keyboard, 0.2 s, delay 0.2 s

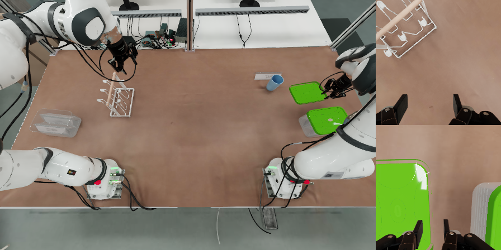R 895 835 518, -1 100 -6, 16 -6 -99, 35. L -295 581 526, 3 100 3, 62 -4 78, 71. Camera 936, -1 94 35, 100 1 0

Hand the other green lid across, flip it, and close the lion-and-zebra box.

L> x1
